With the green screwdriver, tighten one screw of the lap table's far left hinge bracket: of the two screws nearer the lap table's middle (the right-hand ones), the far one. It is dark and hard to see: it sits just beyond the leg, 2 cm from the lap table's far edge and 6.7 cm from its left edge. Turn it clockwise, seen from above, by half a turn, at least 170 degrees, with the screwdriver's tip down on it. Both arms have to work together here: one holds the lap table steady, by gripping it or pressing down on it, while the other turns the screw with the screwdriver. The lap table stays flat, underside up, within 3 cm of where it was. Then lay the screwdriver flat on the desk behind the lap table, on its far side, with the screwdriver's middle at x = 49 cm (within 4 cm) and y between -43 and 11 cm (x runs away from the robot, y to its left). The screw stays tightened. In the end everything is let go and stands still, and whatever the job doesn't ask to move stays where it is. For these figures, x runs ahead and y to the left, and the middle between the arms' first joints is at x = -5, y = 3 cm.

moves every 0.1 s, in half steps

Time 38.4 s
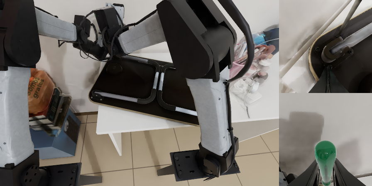C554 R488572398508523597600500492022 L474610392556572542568490427000

R529524487493558489490 L496528486490498502500
R523524488493546489490 L496528486490498502500
R517522488495536491490 L496528486490498502500
R516522490495526491490 L496528486490498502500
R512520492496518492490 L496528486490498502500
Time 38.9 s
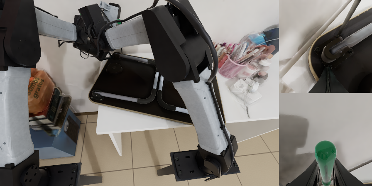C554 R488572398528523593596499471022 L474610392556572542568490427000

R507518495495512493490 L494528485490498502500
R504516495495508493490 L496528486490498502500
R504516495495506493490 L496528486490498502500
R505516494497506495490 L496528486490498502500
R505516494497506495490 L496528486490498502500
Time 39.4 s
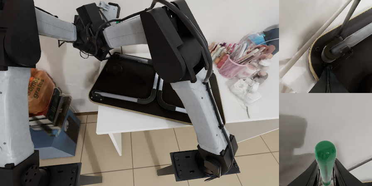C554 R488572398531523592595499469022 L474610392556572542568490427000

R505516494497504495490 L494528485490498502500
R505516494497504495490 L496528486490498502500
R505516494497504495490 L496528486490498502500
R505516494497504495490 L494528485490498502500
R504516495497502495490 L494528485490498502500
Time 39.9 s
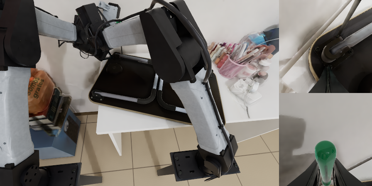C554 R488572398532522592594500467022 L474610392556572542568490427000

R503514497497502495490 L496528486490498502500
R501514498497500495490 L496528486490498502500
R501514498497500495490 L496528486490498502500
R503512500497500495490 L496528486490498502500
R503512500495500496490 L494528485490498502500
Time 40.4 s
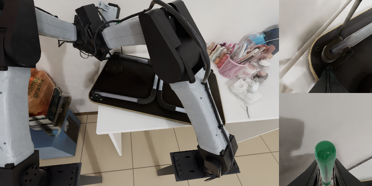C554 R488572398533522592594500466022 L474610392556572542568490427000

R503512500495500496490 L496528486490498502500
R503512500495498496490 L496528486490498502500
R503512500495498496490 L496528486490498502500
R503512500 L494528485490498502500
R501512498 L496528486490498502500
R501512498 L496528486490498502500
R501510498 L496528486490498502500
R501512498 L496528486490498502500
R501510498 L496528486490498502500
R500510497 L496528486490498502500
R501504498498492499490 L496528486490498502500
R500496500502484501490 L496528486490498502500
R500484500503484503490 L496528486490498502500
R499472502502488504490 L494528485490498502500
R499460502502492504490 L494528485490498502500
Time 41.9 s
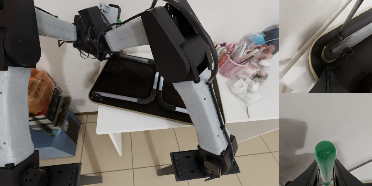C554 R488572397528521594596500471022 L474610392556572542568490427000

R500450500505494507490 L496528486490498502500
R503446500506496508490 L496528486490498502500
R504442498506496508490 L496528486490498502500
R503442497508498509490 L496528486490498502500
R503442497508498509490 L496528486490498502500
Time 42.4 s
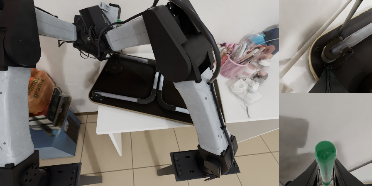C554 R488572397526522594596500473022 L474610392556572542568490427000

R503442497508500509490 L496528486490498502500
R503442497508500509490 L496528486490498502500
R504442498508500509490 L494528485490498502500
R504442498508500509490 L496528486490498502500
R503444497508500509490 L496528486490498502500
R504444498511502509490 L494528485490498502500
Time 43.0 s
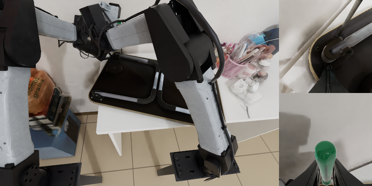C554 R487572397524524594597499476022 L474610392556572542568490427000

R507446498512504507490 L496528486490498502500
R507446501514506509490 L494528485490498502500
R508450499512506507490 L494528485490498502500
R507456501512506507490 L496528486490498502500
R498466506514504511490 L496528486490498502500
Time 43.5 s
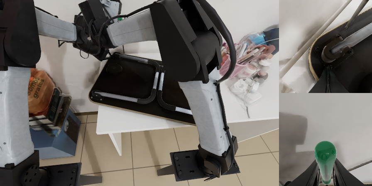C554 R489567396526523594596497474022 L474610392556572542568490427000

R494480508511502512490 L496528486490498502500
R492488509509500510490 L496528486490498502500
R491492508507498511490 L496528486490498502500
R492494506505498507490 L496528486490498502500
R492500504503498505490 L496528486490498502500
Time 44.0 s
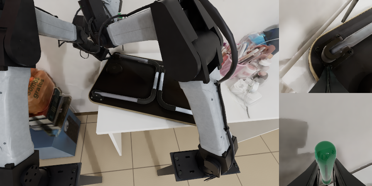C554 R489565397526520594596501473022 L474610392556572542568490427000

R493502505 L496528486490498502500
R495504503 L494528485490498502500
R496508502 L496528486490498502500
R496508502 L496528486490498502500
R496510502 L494528485490498502500
R496510502 L496528486490498502500
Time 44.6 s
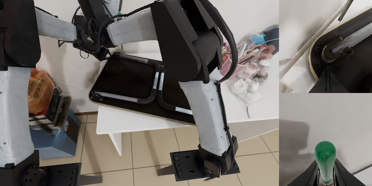C554 R489564397526519595596504473022 L474610392556572542568490427000

R496508502 L496528486490498502500
R497508500 L496528486490498502500
R499510502 L494528485490498502500
R500512500 L496528486490498502500
R500512500 L496528486490498502500
R500510500 L496528486490498502500
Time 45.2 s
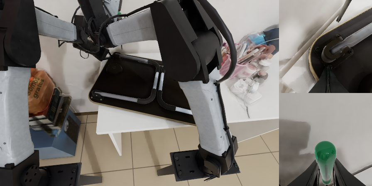C554 R488564397525519595596504474022 L474610392556572542568490427000

R500508500 L496528486490498502500
L496528486490498502500
L496528486490498502500
L496528486490498502500
L494528485490498502500
R487494503498484499490 L496528486490498502500
R475488505498468499490 L496528486490498502500
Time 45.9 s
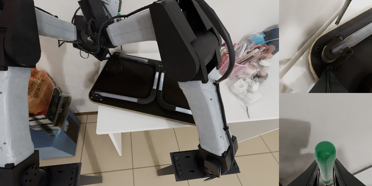C554 R487566398522520595597503477022 L474610392556572542568490427000

R469478506495444496490 L496528486490498502500
R472460503494428495490 L496528486490498502500
R483428502496414499490 L496528486490498502500
R486402498497406503490 L496528486490498502500
R485406490502402504490 L496528486490498502500
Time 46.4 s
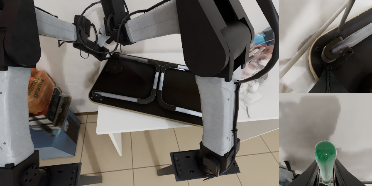C554 R486565400483530594598500518022 L474610392556572542568490427000

R480422481503402503490 L496528486490498502500
R478450466504400501490 L496528486490498502500
R479466457507400501490 L496528486490498502500
R487478447506398502490 L496528486490498502500
R492476444507398504490 L496528486490498502500
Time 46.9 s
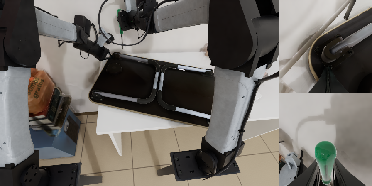C554 R489563401438532572577504564022 L474610392556572542568490427000

R495478446508400506490 L496528486490498502500
R497484453508402506490 L496528486490498502500
R496494468506418505490 L496528486490498502500
R498514475502432501490 L496528486490498502500
R497516479500450500490 L494528485490498502500
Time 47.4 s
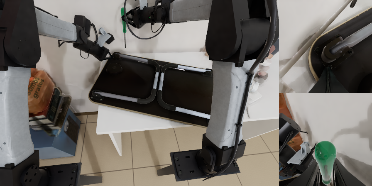C554 R493562401412528537540503592022 L474610392556572542568490427000

R497506487502464501490 L496528486490498502500
R493500489503478503490 L496528486490498502500
R489500491506488502490 L496528486490498502500
R486510489506494502490 L496528486490498502500
R483520489506494502490 L496528486490498502500
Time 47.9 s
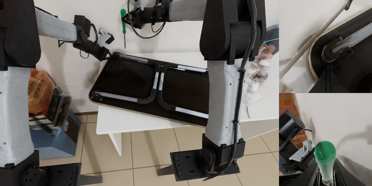C554 R492563401409527533534502594022 L474610392556572542568490427000

R485528487503494503490 L496528486490498502500
R483532486 L496528486490498502500
R484528484 L496528486490498502500
R484526484 L494528485490498502500
R487518487 L496528486490498502500
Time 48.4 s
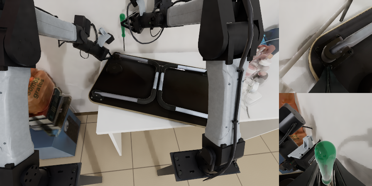C554 R491567400409527532533501594022 L474610392556572542568490427000

R491512490 L494528485490498502500
R491510490 L496528486490498502500
R493510489 L496528486490498502500
R493510489 L496528486490498502500
R492510488 L496528486490498502500
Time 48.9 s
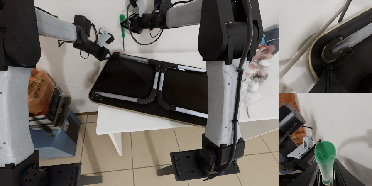C554 R491567400409526532533501594022 L474610392556572542568490427000

R493508489 L496528486490498502500
R494502492 L496528486490498502500
R497498495 L494528485490498502500
R500496497 L496528486490498502500
L496528486490498502500
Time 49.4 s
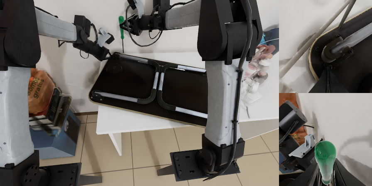C554 R490568399409526531532501595022 L474610392556572542568490427000

L496528486490498502500
L496528486490498502500
L494528485490498502500
L496528486490498502500
L496528486490498502500
R498498499 L496528486490498502500
R495498496 L496528486490498502500
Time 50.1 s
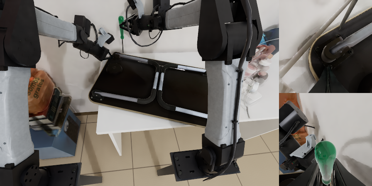C554 R490568399408526530532501595022 L474610392556572542568490427000

R494498495498498499490 L494528485490498502500
R489496494 L496528486490498502500
R489494494 L496528486490498502500
R489494494 L496528486490498502500
R493494496 L494528485490498502500
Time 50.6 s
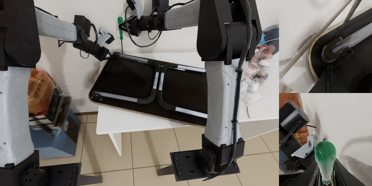C554 R489569398408526529531502595022 L474610392556572542568490427000

R497494497 L496528486490498502500
R498494499 L496528486490498502500
R498494499 L496528486490498502500
R498494499 L496528486490498502500
R497492500 L496528486490498502500
R497490500 L496528486490498502500
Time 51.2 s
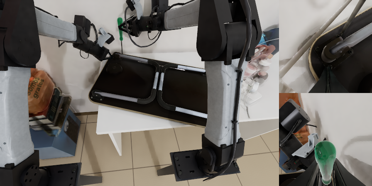C554 R488570397408527529531503595022 L474610392556572542568490427000

R499490502 L496528486490498502500
R500488503 L496528486490498502500
R502488504 L496528486490498502500
R502488504 L494528485490498502500
R500492503 L496528486490498502500
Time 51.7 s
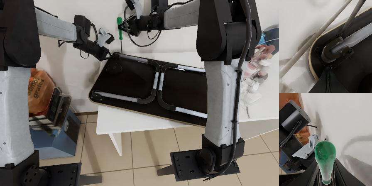C554 R488569397408527529530503595022 L474610392556572542568490427000

R502494501 L496528486490498502500
R502496501 L494528485490498502500
R502496501 L496528486490498502500
R502496501 L496528486490498502500
R502496501 L496528486490498502500
L496528486490498502500
L496528486490498502500
L496528486490498502500
L496528486490498502500
L494528485490498502500
L496528486490498502500
R499500502 L496528486490498502500
R499504504 L496528486490498502500
R499510504 L496528486490498502500
R499514504497500500490 L496528486490498502500
R499520504 L496528486490498502500
R499524504 L496528486490498502500
R499524504 L496528486490498502500
R499524504 L496528486490498502500
R500526503 L496528486490498502500
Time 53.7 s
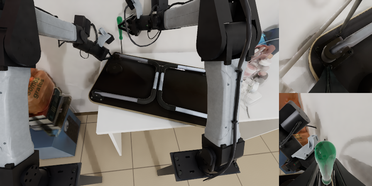C554 R488568398408527529531502595022 L474610392556572542568490427000

R500526503 L496528486490498502500
R500526503 L496528486490498502500
R499526502494500498490 L496528486490498502500
R500528500494500498490 L496528486490498502500
R500524500494500498490 L496528486490498502500
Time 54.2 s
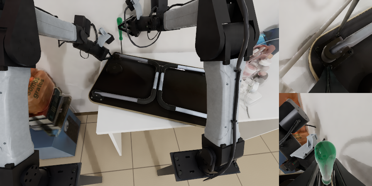C554 R488570398408527529531502595022 L474610392556572542568490427000

R500514500 L496528486490498502500
R501506498 L496528486490498502500
R501504498 L496528486490498502500
R501504498 L496528486490498502500
R501504498 L496528486490498502500
R501504498 L496528486490498502500
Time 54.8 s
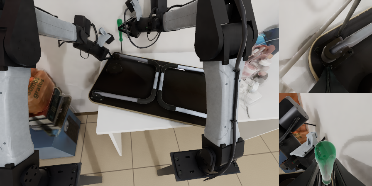C554 R488571398408527529531503595022 L474610392556572542568490427000

L496528486490498502500
L496528486490498502500
R500506500 L496528486490498502500
R501510498496500499490 L494528485490498502500
R501514498 L496528486490498502500
R501518498494500498490 L496528486490498502500
R502514504494508498490 L494528485490498502500
R504512511496514499490 L496528486490498502500
R507510516496524499490 L496528486490498502500
R509506518498532499490 L496528486490498502500
R512504517500544497490 L496528486490498502500
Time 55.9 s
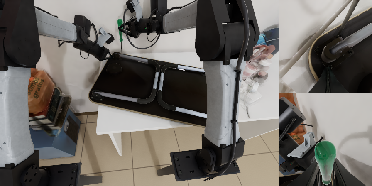C554 R488572399411527536539505592022 L474610392556572542568490427000

R513504519501552496490 L496528486490498502500
R516506518501560496490 L496528486490498502500
R520506519500566497490 L496528486490498502500
R523506519498568496490 L496528486490498502500
R526508516498568496490 L496528486490498502500
